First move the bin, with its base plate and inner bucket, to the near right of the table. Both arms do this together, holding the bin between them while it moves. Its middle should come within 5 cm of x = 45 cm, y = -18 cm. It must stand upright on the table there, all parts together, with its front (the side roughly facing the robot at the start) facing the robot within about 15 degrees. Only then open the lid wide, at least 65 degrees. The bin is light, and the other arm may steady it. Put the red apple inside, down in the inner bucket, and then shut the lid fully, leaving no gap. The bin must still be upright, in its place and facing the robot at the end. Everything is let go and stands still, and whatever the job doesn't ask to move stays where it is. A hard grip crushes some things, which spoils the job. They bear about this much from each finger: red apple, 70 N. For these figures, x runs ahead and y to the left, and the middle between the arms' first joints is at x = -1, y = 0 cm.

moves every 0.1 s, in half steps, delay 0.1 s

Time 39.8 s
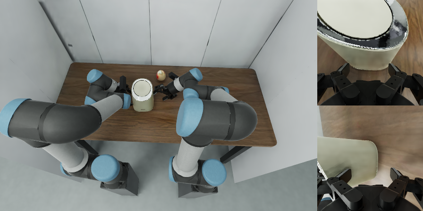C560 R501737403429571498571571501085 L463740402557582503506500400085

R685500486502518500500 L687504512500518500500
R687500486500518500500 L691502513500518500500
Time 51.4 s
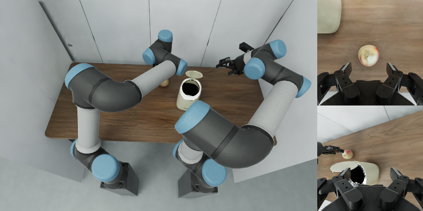C560 R585687414456584533587549492085 L508727442500600500400500504077

L503580485
L503584487
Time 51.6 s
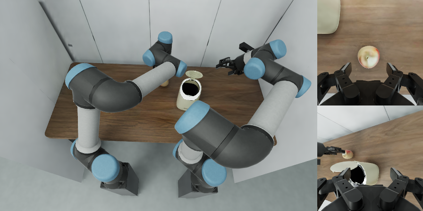C560 R585687414456584533587548493085 L508731441500600500400500504077

L502584489
L500560492
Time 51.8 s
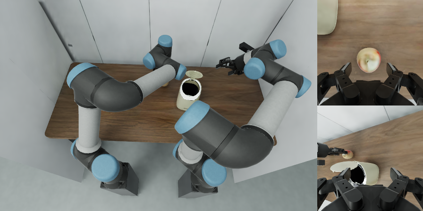C560 R585687413456584533587548493085 L508735440501600500400501504077

L501538494
L501514496498500500460
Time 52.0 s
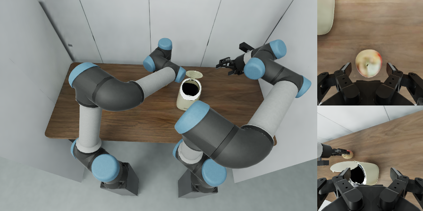C560 R585687413456584533587548493085 L508739440501600500400501504077

L501500496498500500460
L501488496498500500460
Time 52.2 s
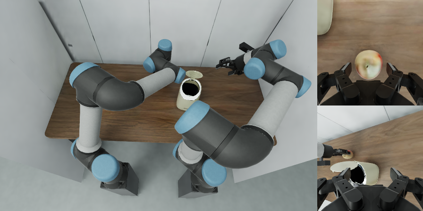C560 R585687413456584533587548493085 L508740440500600500400500504077

L501482496
L502476498500500500460
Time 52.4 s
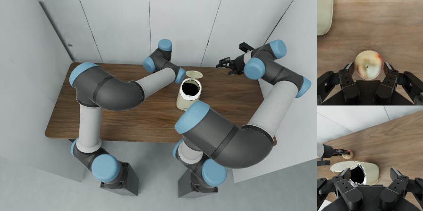C560 R585687413456584533587548493085 L508739440500600499400500504059

L502464498500500500460
L501448496502500500460
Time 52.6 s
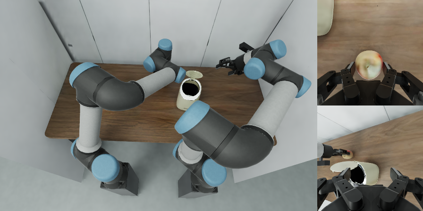C560 R585687413456584533587548493085 L508739440500600499400500504059

L501436494502500500460
L502412471504502499490
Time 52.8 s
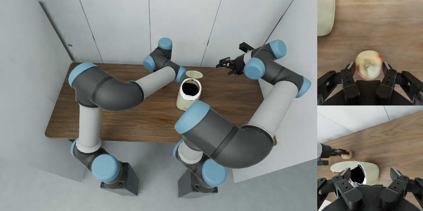C560 R585687413456584533587548493085 L508736439500600499400500504059

L503394448508504498490
L504370413512508497490
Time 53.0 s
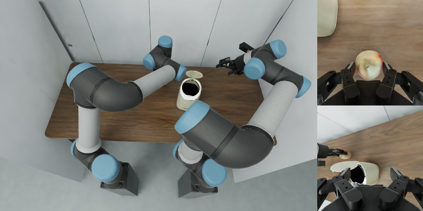C560 R585687413456584533587549493085 L508731438500600500400500504059

L503354385516512499490
L509346361518514498490
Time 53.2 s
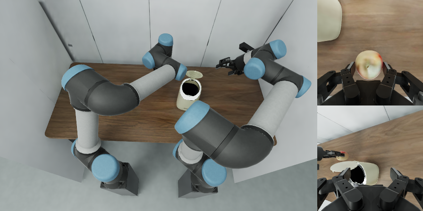C560 R585687413456584533587549493085 L508723433501600502400501506059

L516342347520516498490
L547358350520516498490
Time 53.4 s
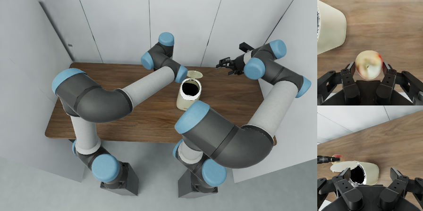C560 R585687413456584533587549493085 L509716427501600505400501508059

L575376357520514498490
L621410379520514498490
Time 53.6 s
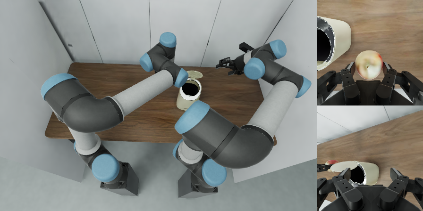C560 R585687413456584533587549493085 L511707418502600509401501512059

L656440398520514498490
L668472426520514496490
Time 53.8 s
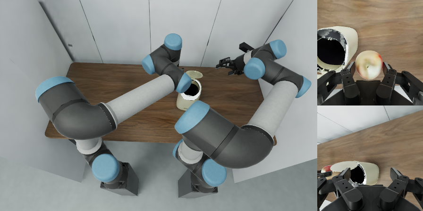C560 R585687413456584533587549493085 L520700409503599514401500515059

L673492448518514496490
L647504468516512497490
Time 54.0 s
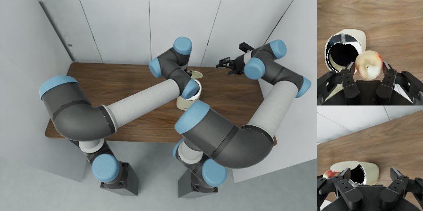C560 R585687413456584533587549493085 L530699405504598518402500518059

L620508480512510497490
L581508488508506498490
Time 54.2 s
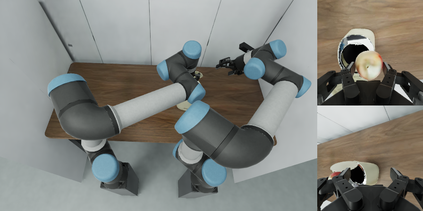C560 R585687413456584533587549493085 L537699403505598520402500520059

L550504493506504499490
L528502496
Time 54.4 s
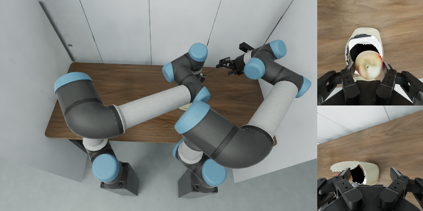C560 R585687413456584533587549493085 L542700402505597522402500522059

L514500499
L508498498
